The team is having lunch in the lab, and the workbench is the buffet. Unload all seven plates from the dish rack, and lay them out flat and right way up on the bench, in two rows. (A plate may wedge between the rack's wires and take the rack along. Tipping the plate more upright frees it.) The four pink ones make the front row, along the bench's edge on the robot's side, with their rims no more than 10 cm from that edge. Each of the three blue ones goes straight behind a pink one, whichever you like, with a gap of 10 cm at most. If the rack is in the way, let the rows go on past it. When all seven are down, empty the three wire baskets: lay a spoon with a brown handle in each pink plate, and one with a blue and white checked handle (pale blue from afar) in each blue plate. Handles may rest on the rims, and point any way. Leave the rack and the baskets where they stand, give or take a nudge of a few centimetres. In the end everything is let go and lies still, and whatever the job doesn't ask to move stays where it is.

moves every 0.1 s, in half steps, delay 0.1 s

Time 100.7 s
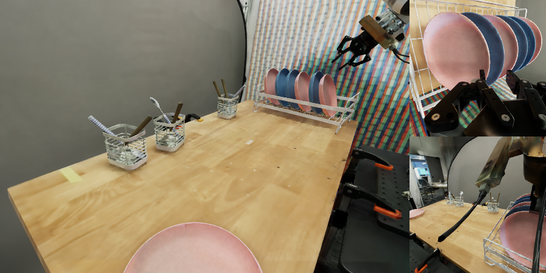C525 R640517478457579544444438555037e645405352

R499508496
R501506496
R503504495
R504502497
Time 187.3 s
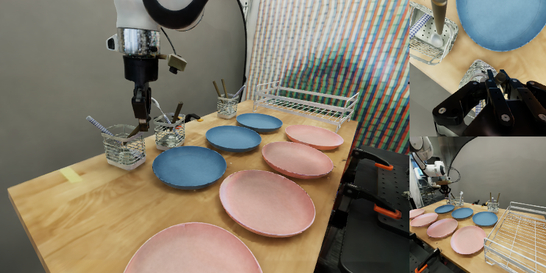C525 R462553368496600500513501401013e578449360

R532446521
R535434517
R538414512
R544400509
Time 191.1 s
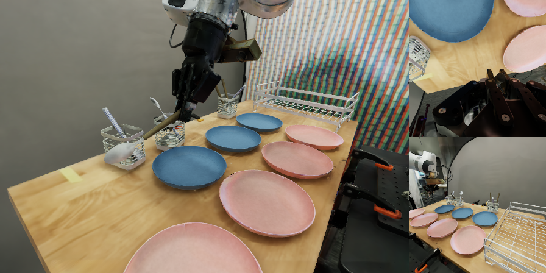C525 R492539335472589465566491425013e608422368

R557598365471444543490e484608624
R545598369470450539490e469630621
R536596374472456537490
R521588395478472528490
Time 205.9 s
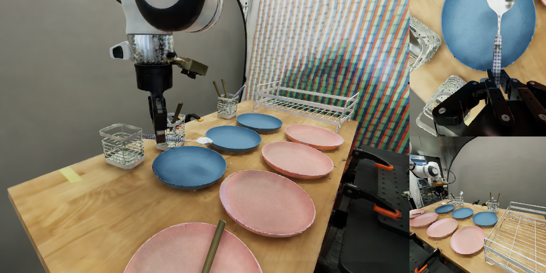C525 R476560356505600501535500406014e577440331

R493592509498492498490
R480570511
R472556513499496506490
R469538511499498506490
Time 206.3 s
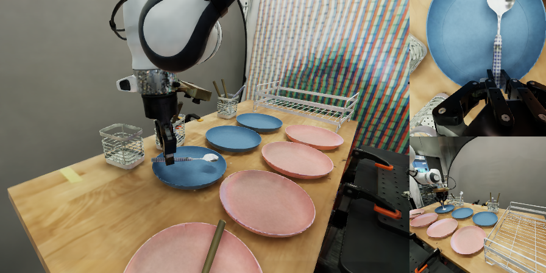C525 R479571356509600501538498407014e574445332

R469526511499498506490
R467518511499498506490
R468514513499498506490
R468514513
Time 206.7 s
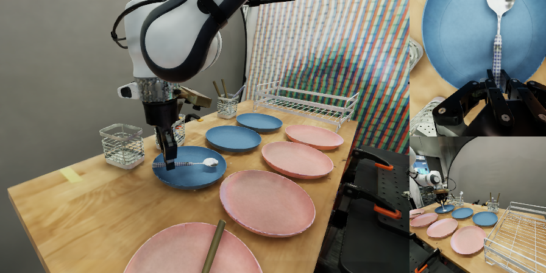C525 R479573356508600502538498407014e573447332

R470514513
R470516513499500504517
R470518513499500504517
R470516513499500504517
R473514510499500504507
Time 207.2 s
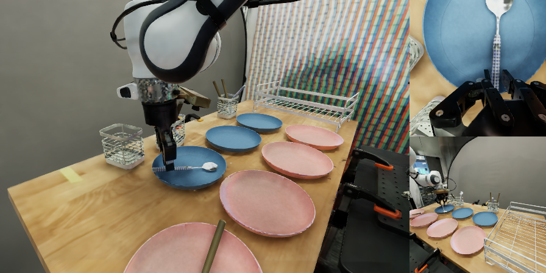C525 R478574356508600502538499407031e573448332

R477510508
R477508506
R481506505
R486506502
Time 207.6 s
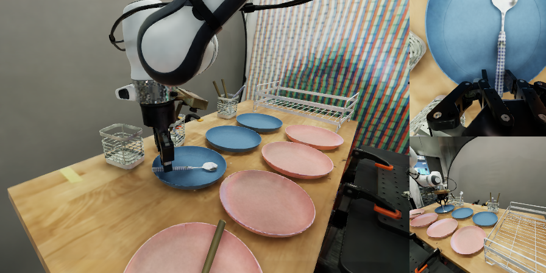C525 R476575357507600502538499408030e572449333

R492504499
R497502496
hold
R501498496
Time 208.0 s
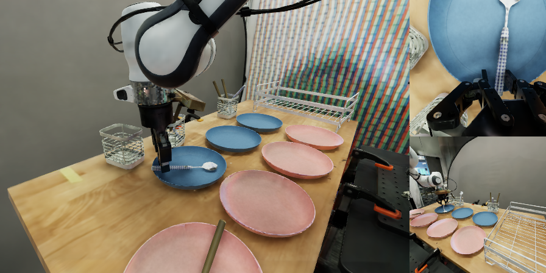C525 R475576358507600502538499408030e571451333

hold
hold
hold
hold
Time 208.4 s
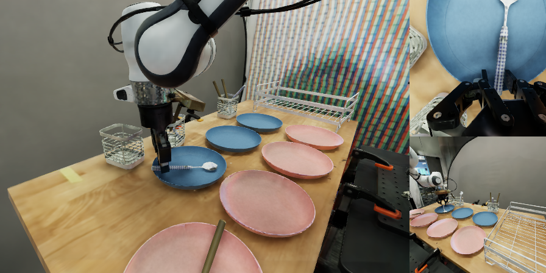C525 R475576357506600501538499408030e571450333

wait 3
R502474502
R501448504502502500500
R500408514506512499508
R506378525511522494508
R513352544517536491506
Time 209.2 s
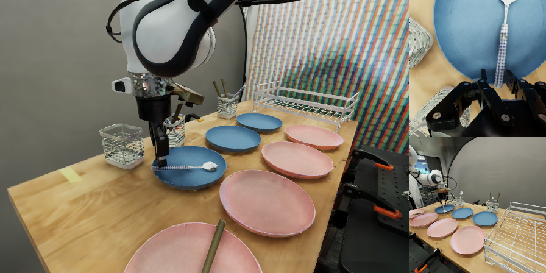C525 R473567359505600502535500406039e573447333

R516338558522544488500
R519338578528550487500
R521344590530552487500
R522376600530550487500
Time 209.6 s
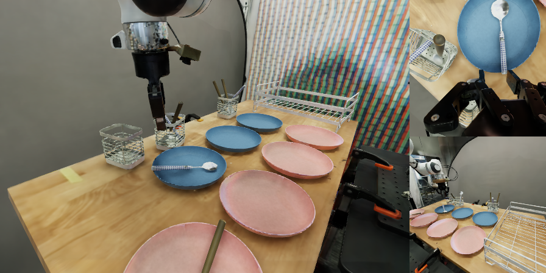C525 R474544368510599508514507401039e577441332

R523406604530548487500
R523466591528540487500
R523516577526534488500
R515534552521524491500
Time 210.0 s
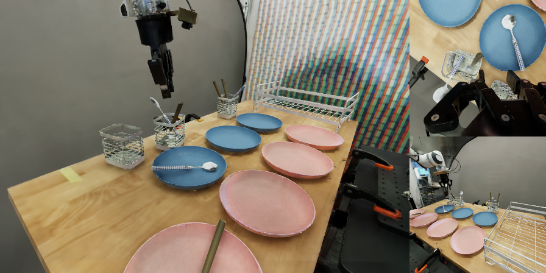C525 R477533380515598515495515401039e577440333

R510530535517516491500e482530511
R502514524513510494500
R497498519512508496500
R497492517510506498500
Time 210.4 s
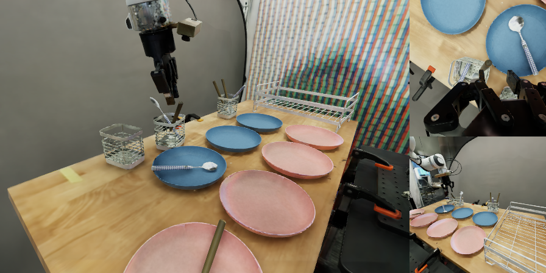C525 R478538383518597517491519402039e576442334

R499492516510506496500
R502496512508504497500
R501500506
R501504504
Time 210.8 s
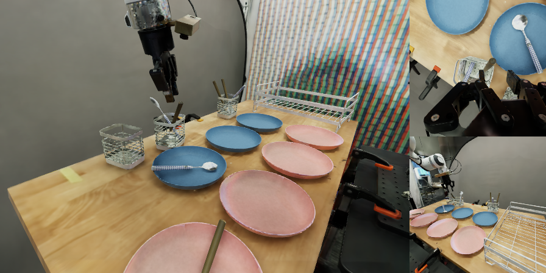C525 R478536385519596520490523403039e575443335

hold
hold
hold
hold
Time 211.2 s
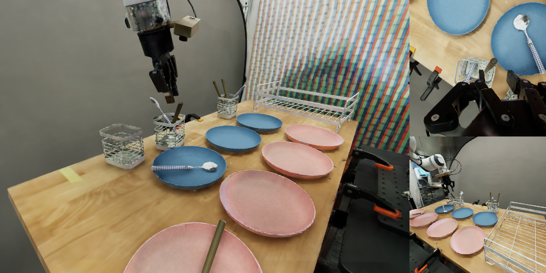C525 R478537385520596521489523403039e575444335

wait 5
R509518503500508502500
R513536508503514504500
R518554511503518504500
R518566513503518506500
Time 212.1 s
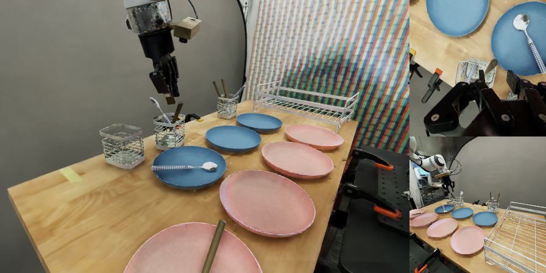C525 R479539386521596521485524404039e575444335

R516564514501512506500
R514558512501508506500
R509540507499506504500
R506524501499504504500
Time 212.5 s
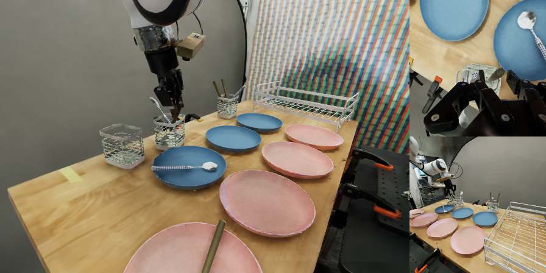C525 R481548388522595521481526405039e574446335

R502514498499502504500
R500508498499502506500
R500510498499502506462
R502510498499502506462
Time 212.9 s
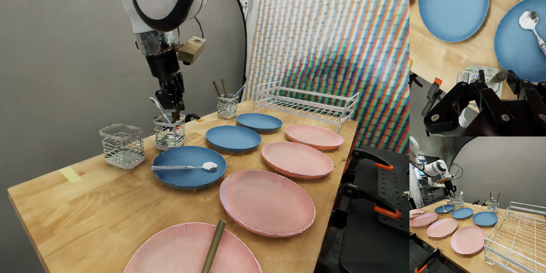C525 R481548388522595522481526405035e574446335

R502510498499502504465
R501510496497502505475
R501508496497502505484
R501508496497502505487
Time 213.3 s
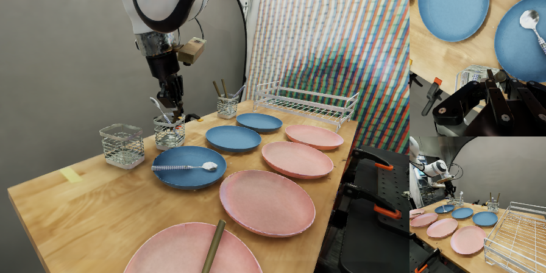C525 R481549388522595522481526405013e574446335

R508494497497502505487
R514478498497502505488
R520460497
R524444496
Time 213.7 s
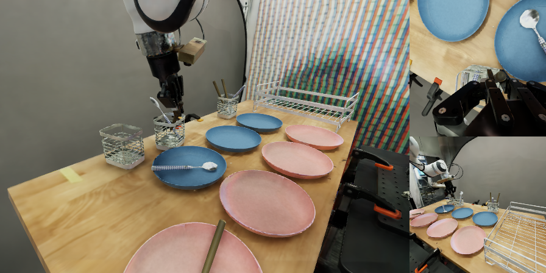C525 R482548389521595521480525405013e575444335

R523420492
R522402488
R522386486
R524374486
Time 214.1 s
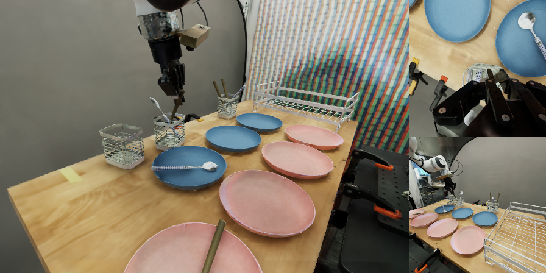C525 R482537389519596520478524406013e578439335

R523378490
R521382494
R516418499501496496490
R512450502503496495490
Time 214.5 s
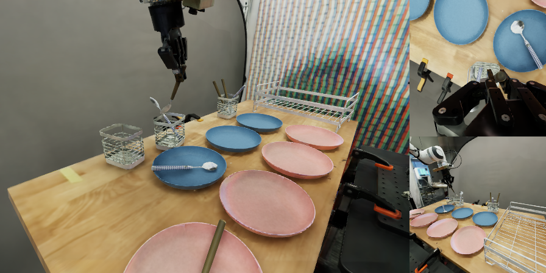C525 R484520387518597518476522405013e582433334

R511478502503494493490
R509490505505494493490
R509492505505494493490
R507492505505494495490
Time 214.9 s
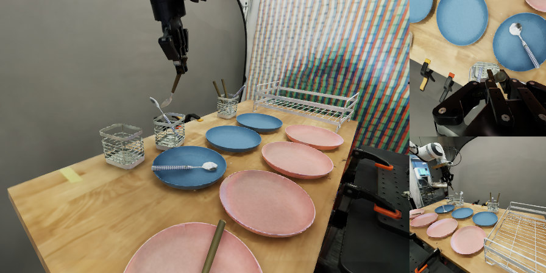C525 R484519387519596519477523405013e583432334

R505492503503496495490
R503494504
R501496504
R499498504
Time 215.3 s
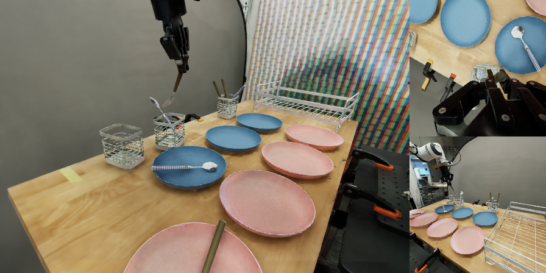C525 R485518387520596520479525405013e583432334

R496500503
R496502501
R496502501
hold
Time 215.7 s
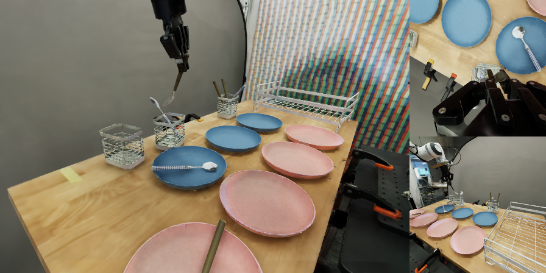C525 R485517387521596521479525405013e583432334

hold
hold
hold
hold
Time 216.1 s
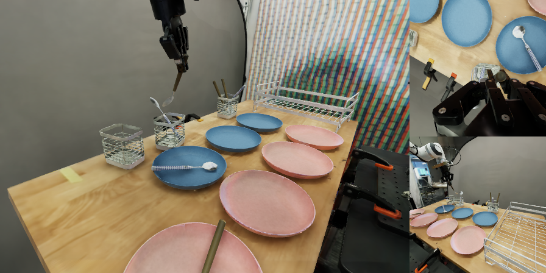C525 R485518388521596521479525405013e583432333

R514488484508506509490
R527476467515512516490
R553488430525522528490
R584504393530528538490
R613534362533532543490
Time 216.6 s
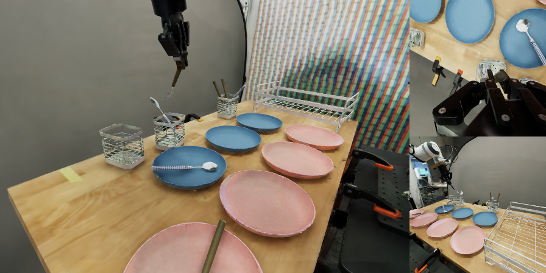C525 R485515385514593533469536412013e589426328

R633560346534532545490
R616560378518522536490
R614570382516522536490
R589552423507516529490
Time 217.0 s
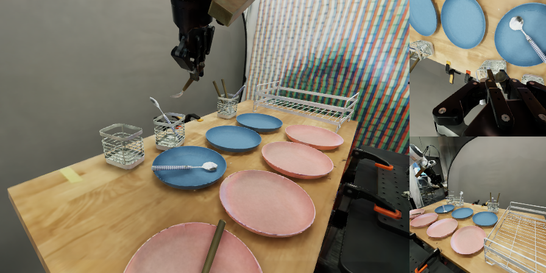C525 R497521367504586551451546426013e603415320

R590558416514520534490
R572546429508514527490
R582558409515518532490
R567548424508514525490
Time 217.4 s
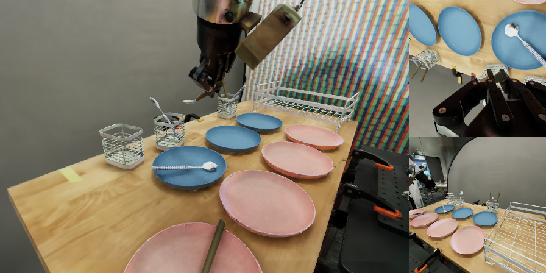C525 R506527358497580560438546437013e609412318

R580562408515518532490
R592576394523524539490
R608590379531530543490
R615604372538532544490e486536405
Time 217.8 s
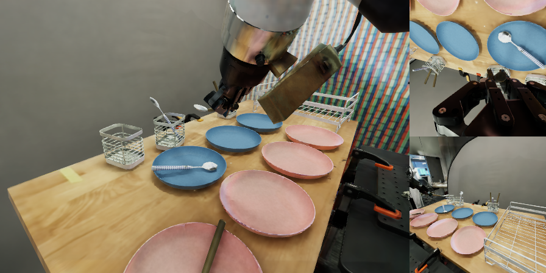C525 R515536345492570571424541450013e610413310

R611612374540534546490e472562379
R599616388537530541490
R589614402532524535490
R572610421520518523490
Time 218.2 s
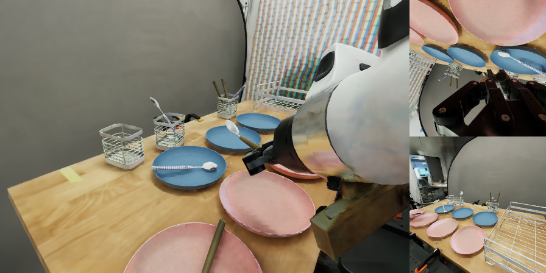C525 R530551326489552585410531469013e608421295

R560604433512514512490
R545590454505512505490
R534576470500510502490
R526562484498508500490
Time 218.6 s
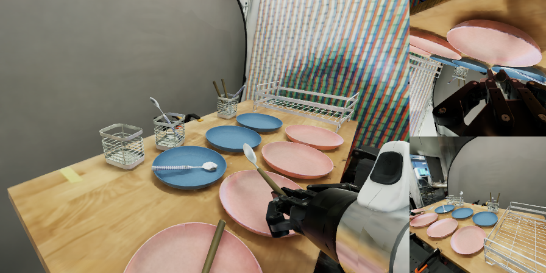C525 R535565318489546588407528474013e604432283

R525552490496506501490
R525542490494506499490
R525534490494506499490
R525528490492506499490
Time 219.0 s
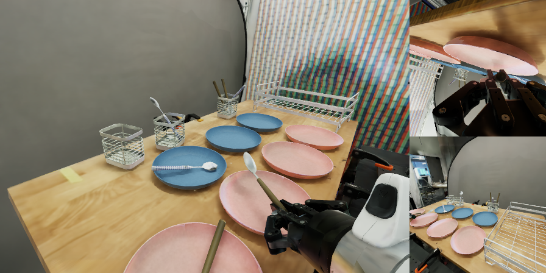C525 R535569318489544589407528475013e603437279

R525524490492506499490
R525522492492506499490
R527520492491506497490
R527522492491506497518
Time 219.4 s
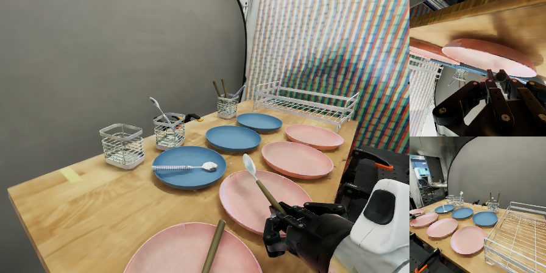C525 R535570318489544589407527475013e602438279

R527522492491506497518
R527522492491506497517
R523518494491504497508
R520516497494504499500
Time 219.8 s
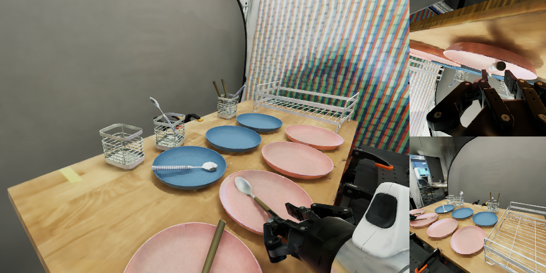C525 R536571317490545589407527476031e602438278

R520514497494504499500
R518510499494504499500
R514506502
R511502502
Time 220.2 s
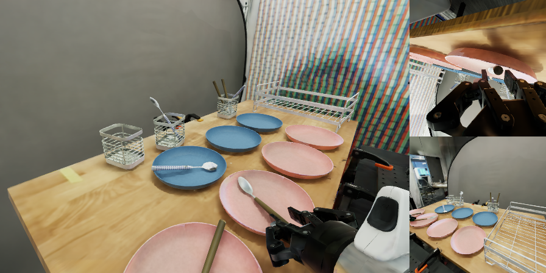C525 R537573317492547588407527477031e602438279

R507498503
R504496499
R504494497
R502494498
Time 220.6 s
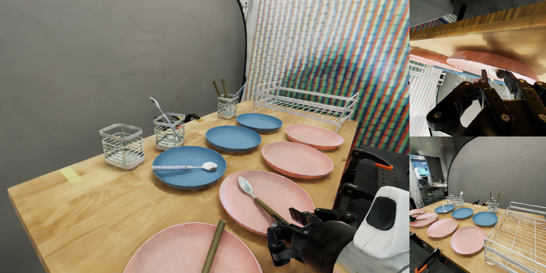C525 R538573317492547588407527477031e602438279

R502494498
R500494500
hold
hold
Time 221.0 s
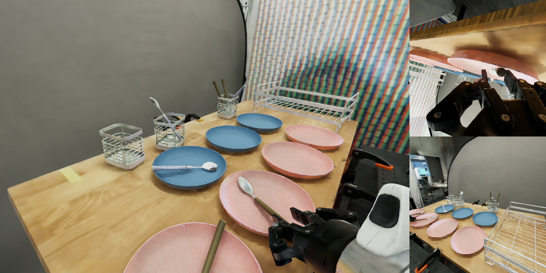C525 R538572317492548587406527477031e602437279

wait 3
R499486484
R499470468
R482440475498492498492
R466414489493488495492
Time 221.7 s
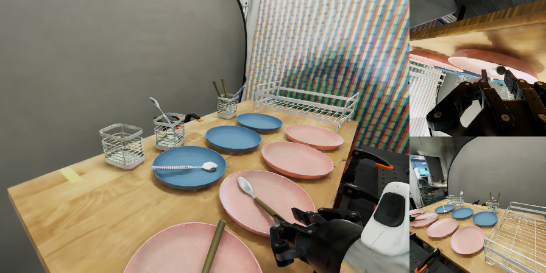C525 R538571315492549587406526476028e603434281

R439402534489478492495
R420400580484472490500
R412418616480468489500
R411436636476466488500
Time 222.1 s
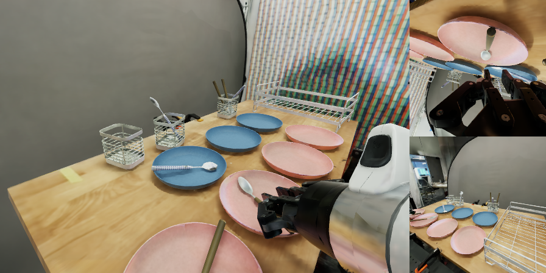C525 R527558321485555582410526466022e605426291

R414450642476466488500
R415458640476464488500
R415464636476462488500
R412468632478462487500
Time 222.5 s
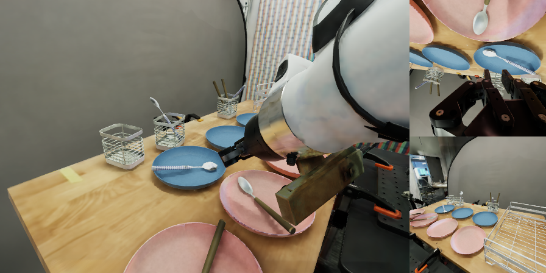C525 R513551344476567570417524449022e604418306

R410470632480462489500
R404472633480462489500e465504581
R397474637482460491500e452518581
R389476640484460490500
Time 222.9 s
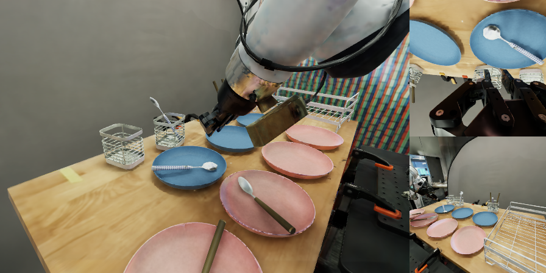C525 R502547365470578555427519434022e601417320

R387488638484462490500
R384502635484462490500
R385520624484464490500
R388534618486464490500
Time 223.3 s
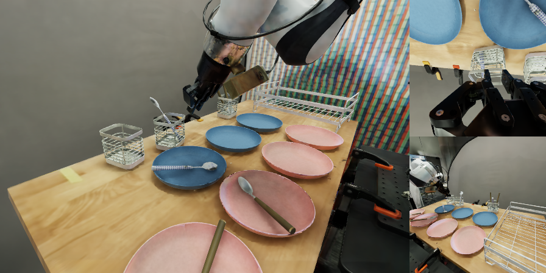C525 R489542387465584541439513422022e597420336

R398552598489470492500
R408566580491476495500
R431564546495484495500
R448554519497490496500
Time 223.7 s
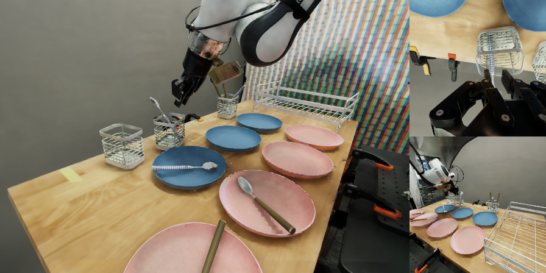C525 R479546402463587532448509415022e592426350

R464540500499492496500
R472530492499494496500
R479524495501494496500
R484524499501496496500
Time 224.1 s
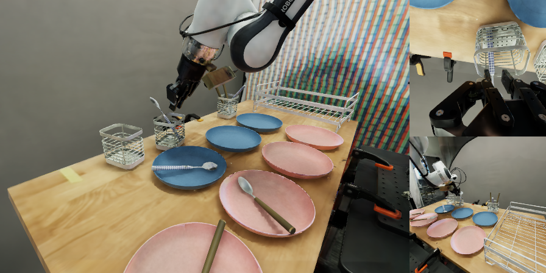C525 R476548401462587530450508414022e589430353

R490524502
R492520501
R496510501
hold
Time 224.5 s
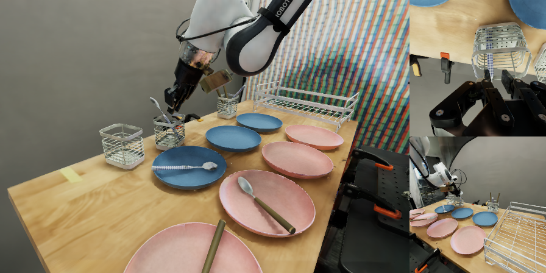C525 R474551402463588530451509413022e588432354

hold
R502494498
R504496497
R504498499
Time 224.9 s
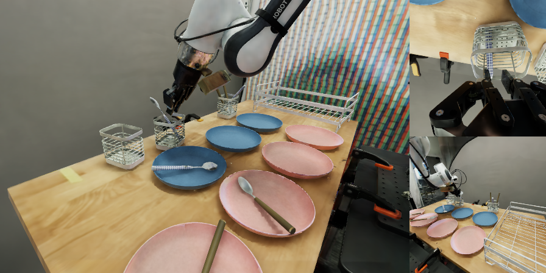C525 R474551401463588530451509413022e587432354

R506498499
R506498501
R506498501
R506498501
R506498499
R504498497
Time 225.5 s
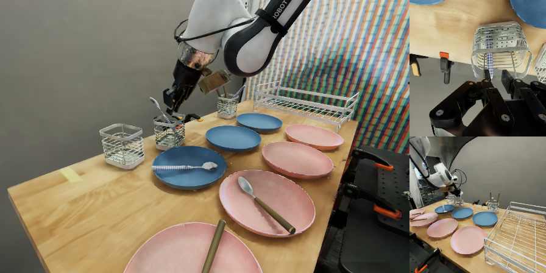C525 R474551402463588531451510413022e587432354

R504498497
R504498497
R506498499
R506498499
R504498497
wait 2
